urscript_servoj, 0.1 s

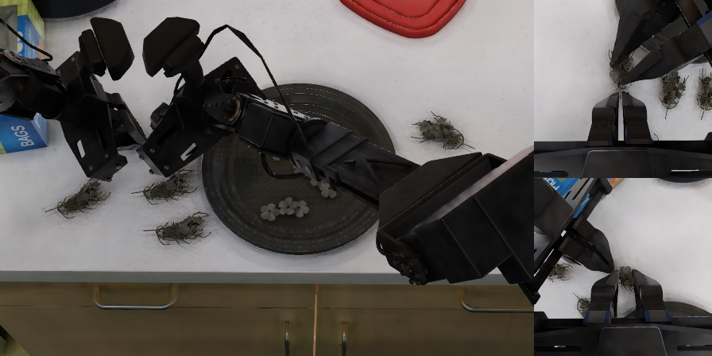R joints 39 67 -33 47 14 -57, 519 166 39, 44 57 -69, 79 -61 0, 18. L joints 0 52 -2 -55 37 112, 508 198 17, 22 -50 -84, -92 -39 0, 3. Camera -1 -1 852, 48 5 -88, 3 -100 -4
servoj([0.6783, 1.1776, -0.5792, 0.8257, 0.2362, -0.9907]) # right
rq_move(185) # right
servoj([0.0045, 0.9081, -0.0414, -0.9635, 0.6522, 1.9628]) # left
rq_move(242) # left

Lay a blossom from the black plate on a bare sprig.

servoj([0.6839, 1.1767, -0.5897, 0.8518, 0.2270, -1.0147]) # right
rq_move(208) # right
servoj([0.0045, 0.9081, -0.0414, -0.9621, 0.6522, 1.9628]) # left
rq_move(255) # left
